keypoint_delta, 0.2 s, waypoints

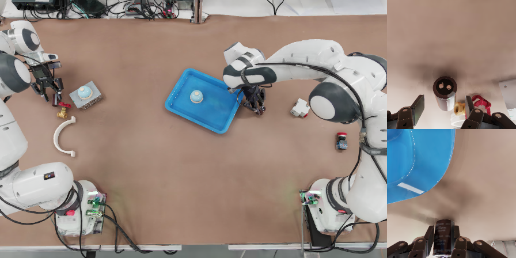R 324 1022 475, 50 71 -50, 70 1 71, 29. L -699 1017 534, 16 71 -69, 98 -5 18, 58. Camera 1045, 0 94 35, 100 0 0

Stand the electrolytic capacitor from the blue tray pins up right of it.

R502500499522500521481499480 L495507501483504493491496499
